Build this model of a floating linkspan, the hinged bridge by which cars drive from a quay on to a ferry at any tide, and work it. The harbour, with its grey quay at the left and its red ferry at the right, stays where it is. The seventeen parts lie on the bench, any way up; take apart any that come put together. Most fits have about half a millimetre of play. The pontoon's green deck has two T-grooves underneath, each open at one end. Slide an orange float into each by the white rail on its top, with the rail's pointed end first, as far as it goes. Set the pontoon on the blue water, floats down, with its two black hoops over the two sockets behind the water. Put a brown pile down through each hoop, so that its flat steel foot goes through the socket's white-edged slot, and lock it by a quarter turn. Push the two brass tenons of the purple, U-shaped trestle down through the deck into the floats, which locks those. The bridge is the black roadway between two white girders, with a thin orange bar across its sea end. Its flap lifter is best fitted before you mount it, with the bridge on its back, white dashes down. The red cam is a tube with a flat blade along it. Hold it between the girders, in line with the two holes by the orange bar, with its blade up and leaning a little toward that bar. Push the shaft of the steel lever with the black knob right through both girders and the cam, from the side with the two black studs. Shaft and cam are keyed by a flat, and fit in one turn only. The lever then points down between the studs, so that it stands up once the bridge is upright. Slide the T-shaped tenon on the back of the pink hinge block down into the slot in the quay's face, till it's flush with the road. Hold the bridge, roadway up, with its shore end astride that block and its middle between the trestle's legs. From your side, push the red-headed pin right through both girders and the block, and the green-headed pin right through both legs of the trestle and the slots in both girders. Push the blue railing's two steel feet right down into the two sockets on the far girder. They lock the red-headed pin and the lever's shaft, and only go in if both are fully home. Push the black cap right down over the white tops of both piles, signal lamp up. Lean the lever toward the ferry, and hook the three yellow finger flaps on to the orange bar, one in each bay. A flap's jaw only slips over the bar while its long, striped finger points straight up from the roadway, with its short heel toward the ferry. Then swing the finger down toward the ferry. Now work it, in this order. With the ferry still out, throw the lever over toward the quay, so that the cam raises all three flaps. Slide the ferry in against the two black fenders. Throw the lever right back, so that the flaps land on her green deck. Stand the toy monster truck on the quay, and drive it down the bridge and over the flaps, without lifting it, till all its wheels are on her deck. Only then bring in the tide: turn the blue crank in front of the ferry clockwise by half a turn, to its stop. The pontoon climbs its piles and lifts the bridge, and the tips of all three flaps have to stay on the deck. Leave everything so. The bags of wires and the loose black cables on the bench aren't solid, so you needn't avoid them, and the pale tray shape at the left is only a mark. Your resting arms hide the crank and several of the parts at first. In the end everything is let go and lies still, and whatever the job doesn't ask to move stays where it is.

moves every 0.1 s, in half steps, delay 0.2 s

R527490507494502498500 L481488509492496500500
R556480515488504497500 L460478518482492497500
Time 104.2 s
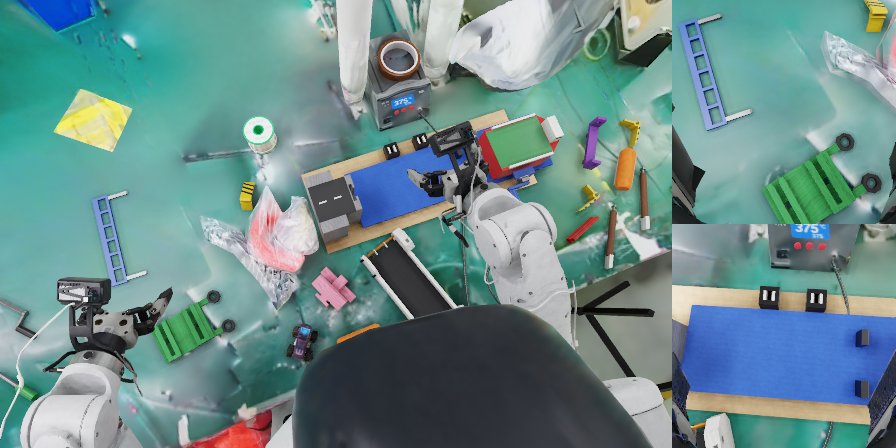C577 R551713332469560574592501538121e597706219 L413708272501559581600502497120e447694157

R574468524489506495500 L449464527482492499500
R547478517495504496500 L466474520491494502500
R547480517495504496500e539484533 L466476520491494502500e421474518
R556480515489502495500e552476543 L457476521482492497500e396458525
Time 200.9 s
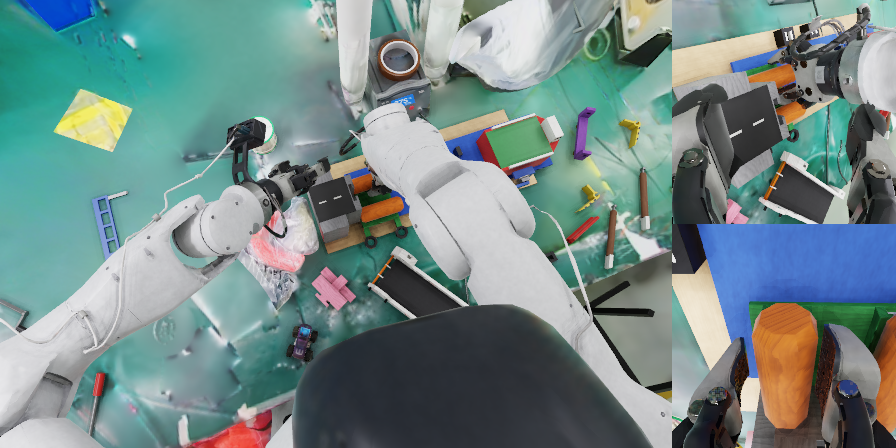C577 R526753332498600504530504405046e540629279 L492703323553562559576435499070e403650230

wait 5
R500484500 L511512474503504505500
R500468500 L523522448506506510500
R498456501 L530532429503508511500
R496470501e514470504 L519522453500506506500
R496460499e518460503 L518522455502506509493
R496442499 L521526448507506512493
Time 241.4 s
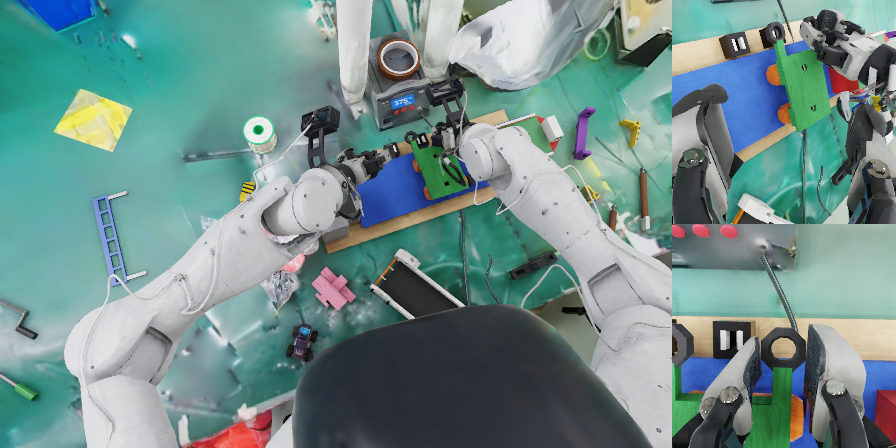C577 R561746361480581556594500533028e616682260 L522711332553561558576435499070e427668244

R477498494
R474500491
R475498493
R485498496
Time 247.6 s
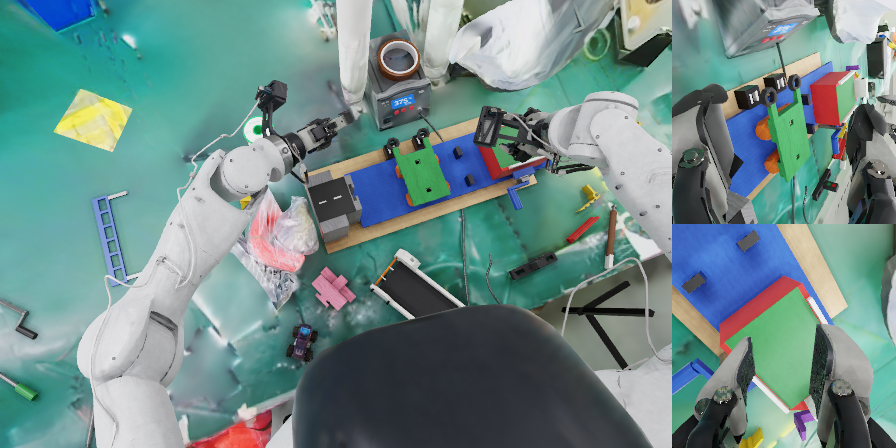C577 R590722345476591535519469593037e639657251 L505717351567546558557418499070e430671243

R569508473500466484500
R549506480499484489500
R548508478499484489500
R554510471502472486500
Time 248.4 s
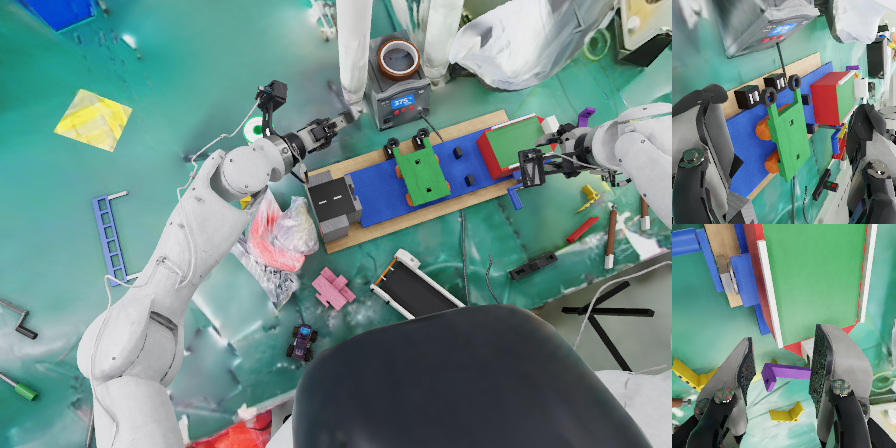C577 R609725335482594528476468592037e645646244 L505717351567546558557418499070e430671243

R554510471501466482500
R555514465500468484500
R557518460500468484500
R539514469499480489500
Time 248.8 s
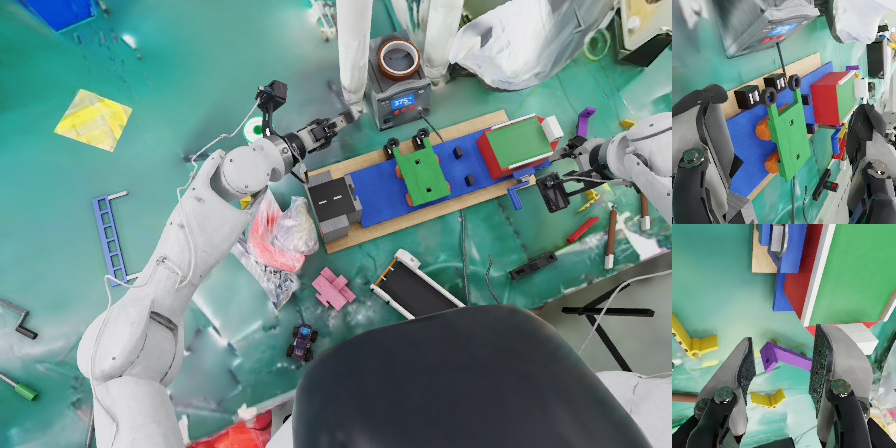C577 R619728329488596525450472582037e646642240 L505717351567546558557418499070e430671243

R538516469499484489500
R547518465501478488500
R555522457499478487500
R554522455499476487500
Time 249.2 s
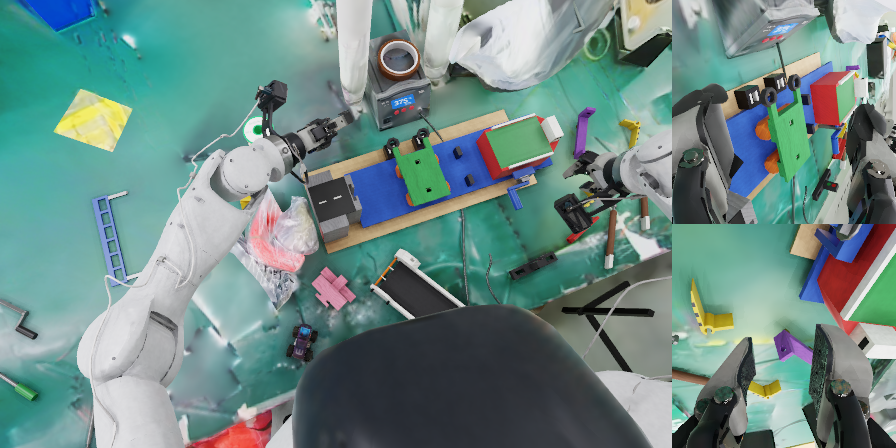C577 R628731322492597524435477572037e648637236 L505717351567546558557418499070e430671243

R552524452500472485500
R542520462499480489500
R540520461497478487500
R547524459500470484500
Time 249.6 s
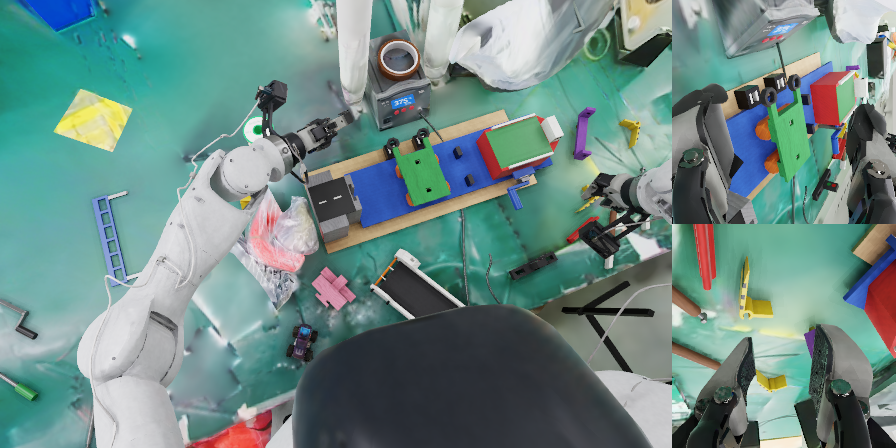C577 R638735314496597523422483560037e648632232 L505717351567546558557418499070e430671243

R536518468499480489500
R536518466499480489500
R541520465501474488500
R539518465499482489500
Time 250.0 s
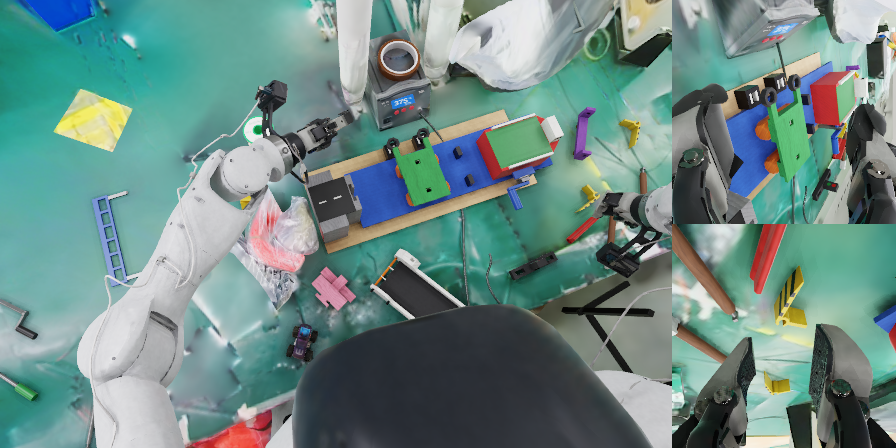C577 R644739309500597524411489544037e649629230 L505717351567546558557418499070e430671243

R529516471498488491500
R527514476500488492500
R526514474500490494500
R522510479499492496500
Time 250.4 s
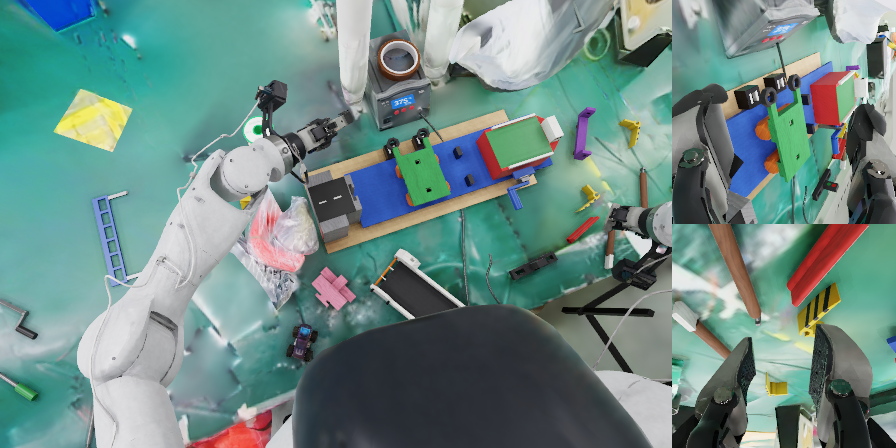C577 R651743302504597524406496534037e648627229 L505717351567546558557418499070e430671243

R519508484499494496500
R518506488501496496500
R515506490501496498500
R515504490501496498500
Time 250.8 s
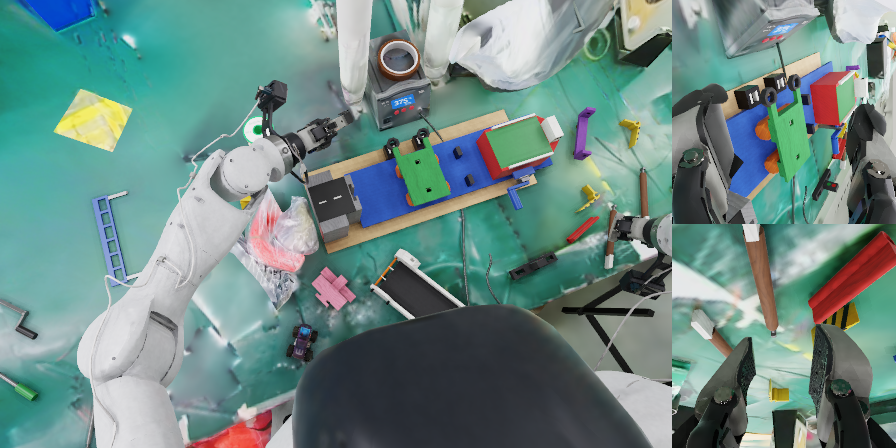C577 R654745299505597524404498529037e648626229 L505717351567546558557418499070e430671243

R514504494501496496500
R514504494
R512504493501498498500
R509502496
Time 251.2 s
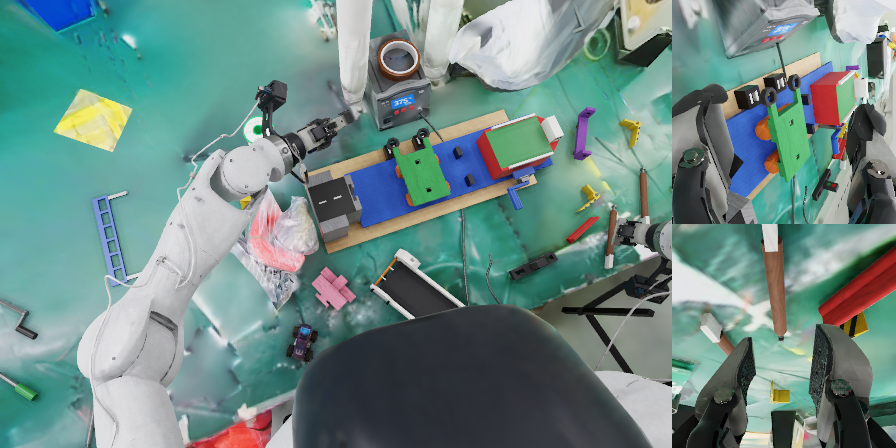C577 R656746297506597524403499526037e648625228 L505717351567546558557418499070e430671243

R507498498
R506498502
R504498501
hold
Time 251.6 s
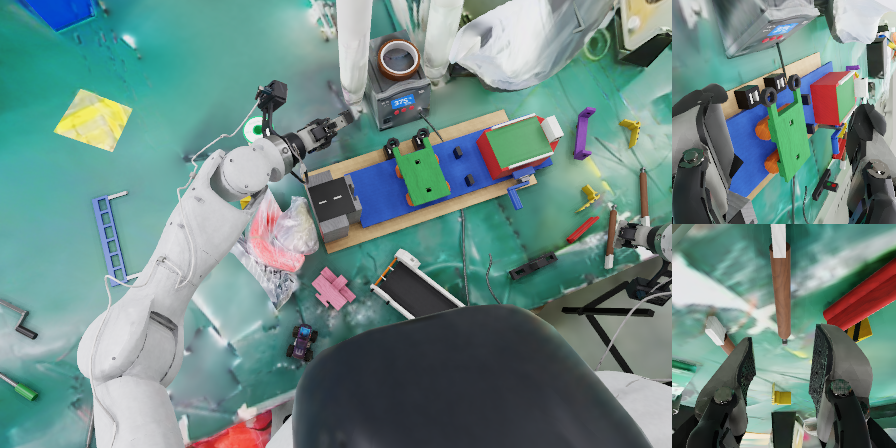C577 R657746296506597524403499526037e648626229 L505717351567546558557418499070e430671243

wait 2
R504524509499498498500
R504550516497498495500
R499560518
R500554515
R502530509
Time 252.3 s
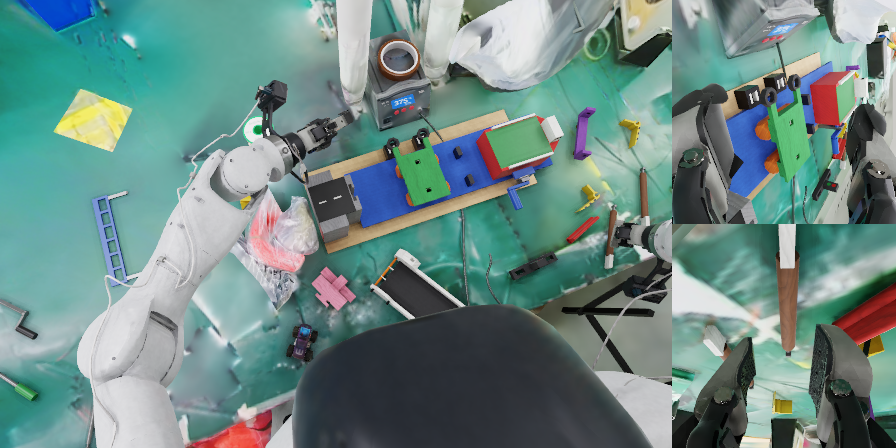C577 R657754298508597523403502525037e648630232 L505717351567546558557418499070e430671243

R501522504
R503522505
R499516502
R498506499
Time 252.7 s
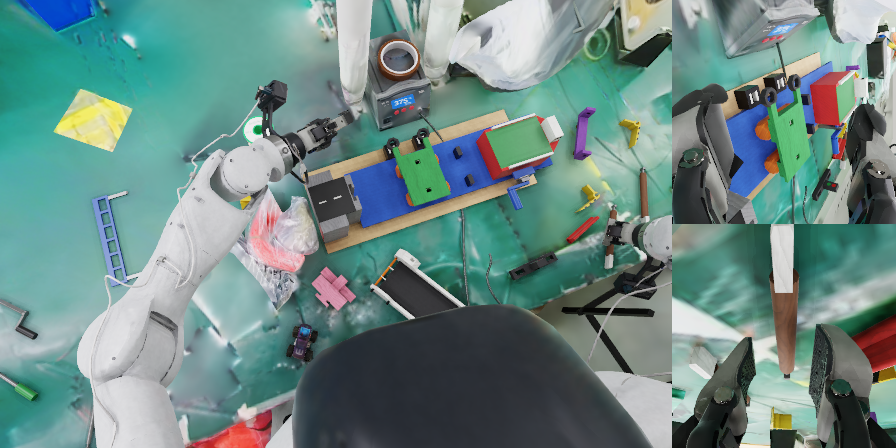C577 R658759300508597523403502525037e648635235 L505717351567546558557418499070e430671243

R500502500500500500464
R500502500500500500464
R500502500500500500477
R498502499499498502489
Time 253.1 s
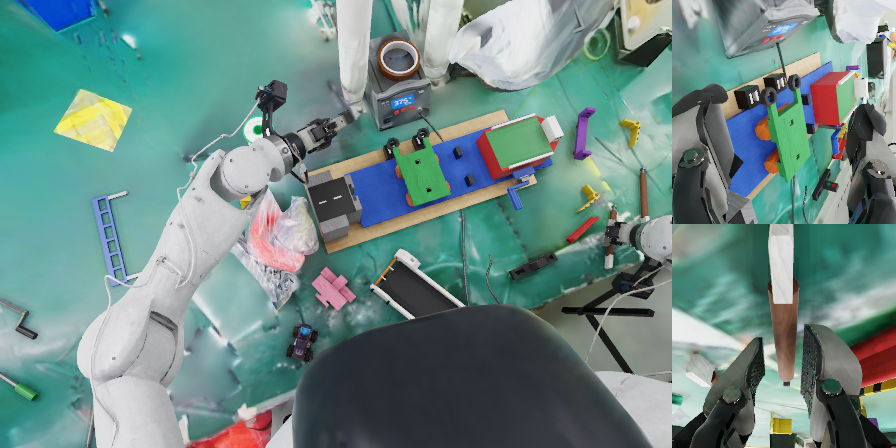C577 R658760300508597523403502525013e648637235 L505717351567546558557418499070e430671243

R498502499499498502489
R500500500500500500489
R498486499
R498470499
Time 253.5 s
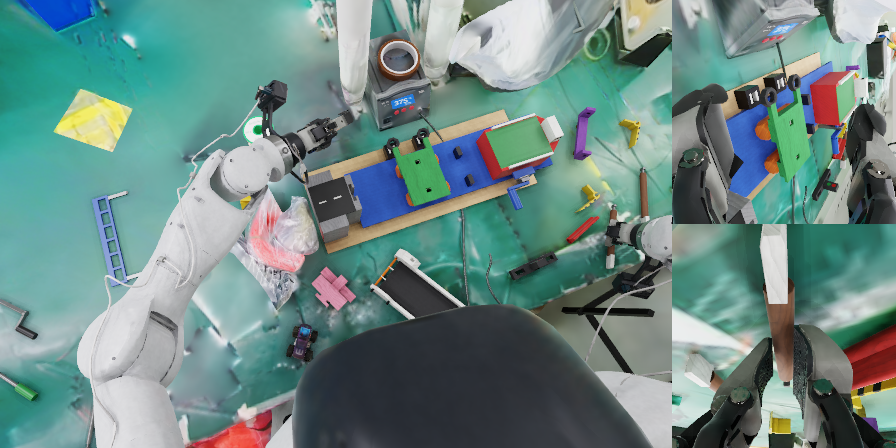C577 R658760300507597524403502524013e648636235 L505717351567546558557418499070e430671243

R499460502
R500456506
R498472506
R500488506
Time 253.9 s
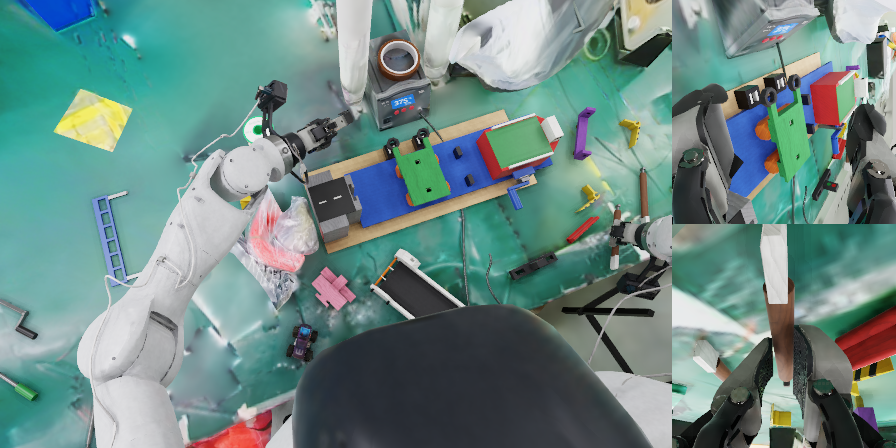C577 R658755299508597523403502524013e648633234 L505717351567546558557418499070e430671243

R499496504
R499496504
R499496504
R499496504
R499496504
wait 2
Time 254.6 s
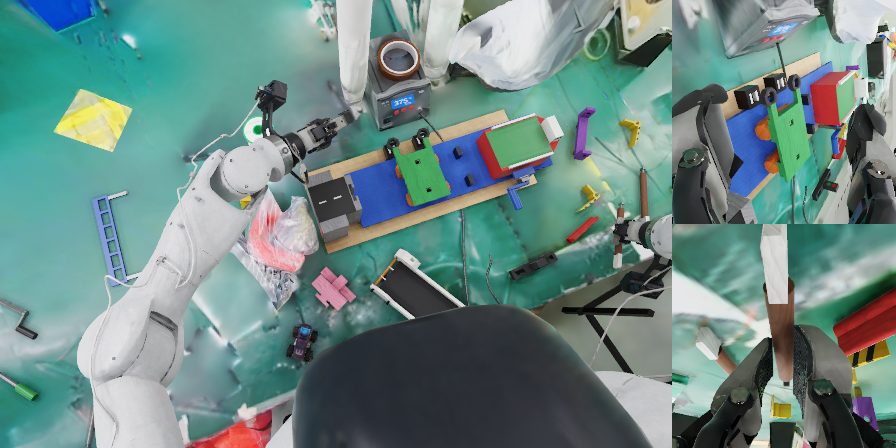C577 R658753300508597523403502524013e648632233 L505717351567546558557418499070e430671243

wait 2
R468470512499512512490
R435438526498522522490
R432432535501526525490
R442444530503526528490
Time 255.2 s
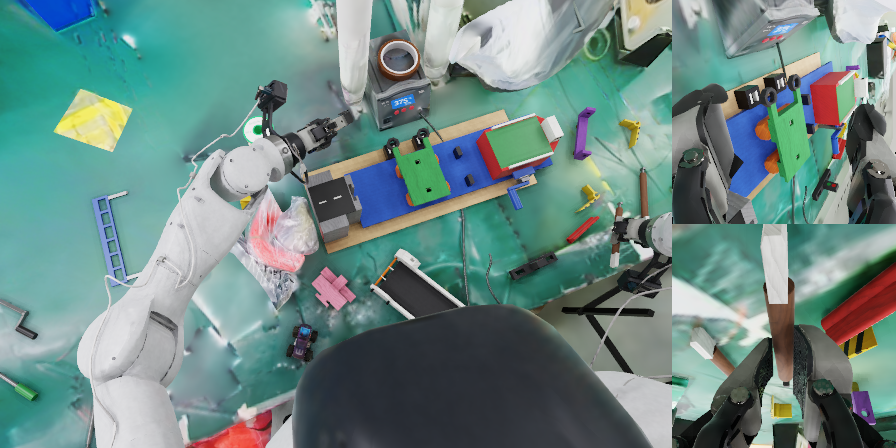C577 R652747302502598521406495533013e648630231 L505717351567546558557418499070e430671243

R450454524501526527490
R452454524499526527490
R448456525499526527490
R448456525501526525490
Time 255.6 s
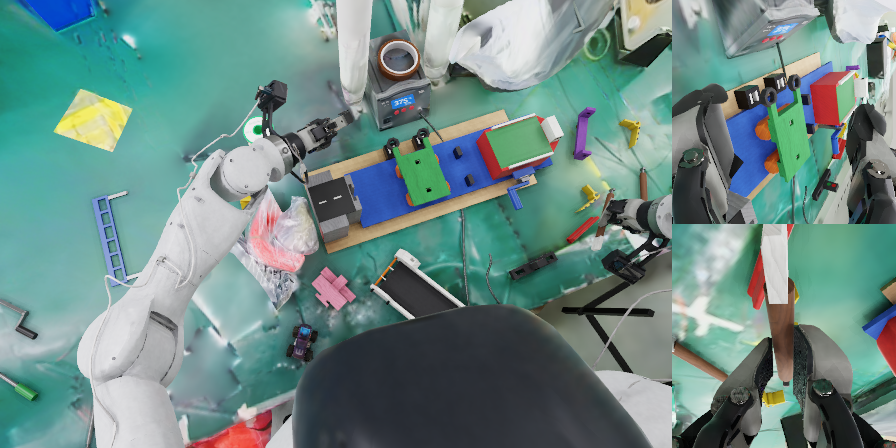C577 R640737307486596522417476550013e648628229 L505717351567546558557418499070e430671243

R437452526501526527490
R429446530499526527490
R431452533499524525490
R438460531500522523490
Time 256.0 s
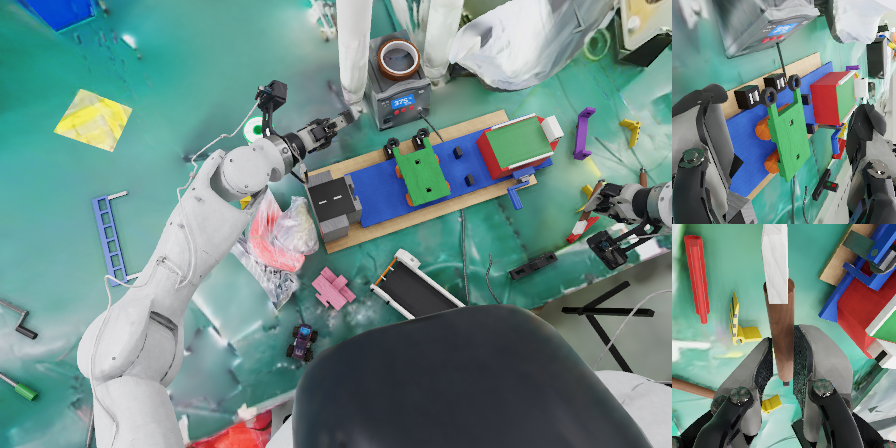C577 R627727312472593525435462566013e649627228 L505717351567546558557418499070e430671243

R453474520500516516490
R455476519501518519490
R451476520500524523490
R447478519497526526490
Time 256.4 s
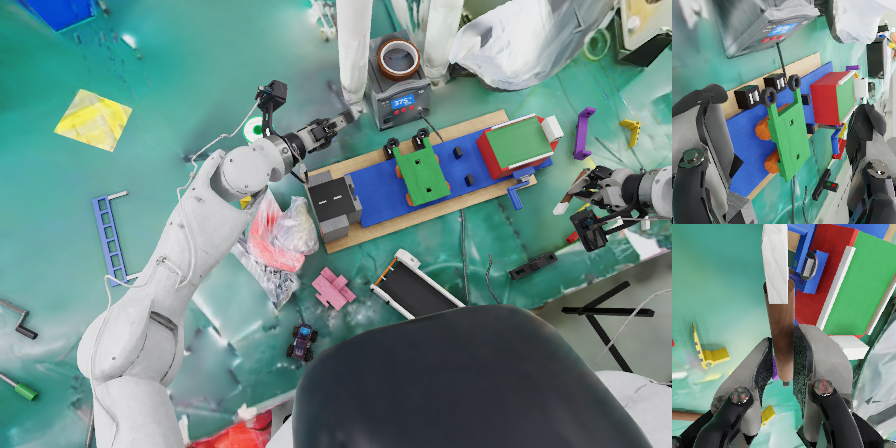C577 R616720318462587531452453574013e649628227 L505717351567546558557418499070e430671243

R447480519497526526490
R445482520499524527490
R443482520499524527490
R438482522498524524490
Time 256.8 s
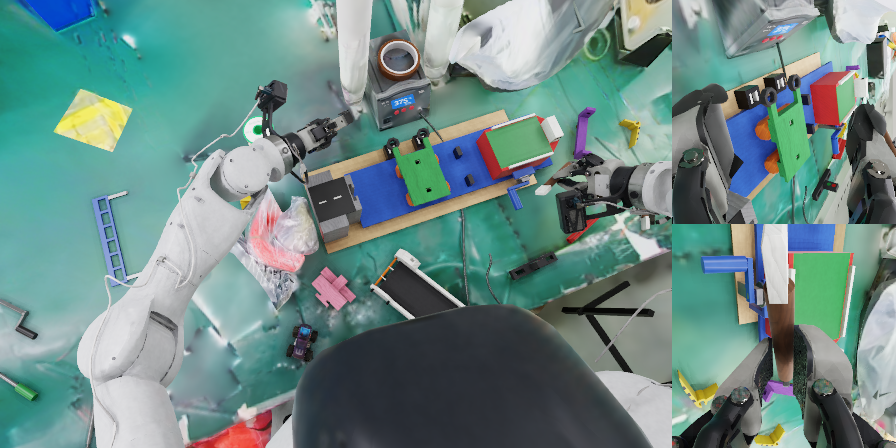C577 R606714322453579539477447582013e649629228 L505717351567546558557418499070e430671243

R433484523498522524490
R446490516499514518490
R448492517499516518490
R440490523498522522490
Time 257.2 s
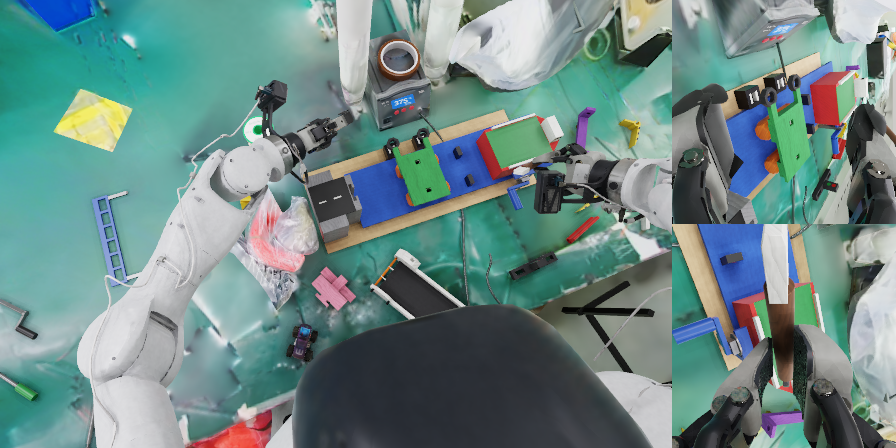C577 R594711327447571546500445584013e649631229 L505717351567546558557418499070e430671243

R453496512498514516490
R460500510498514516490
R456498515498522522490
R442500515497524526490
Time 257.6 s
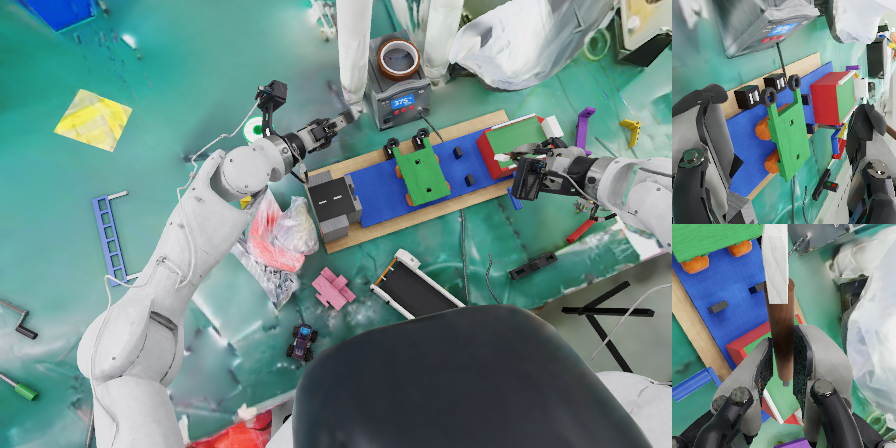C577 R586708332445564554519447583013e649634232 L505717351567546558557418499070e430671243

R444504514496526528490
R440506515496526528490
R438510516497524526490
R429512518497522526490
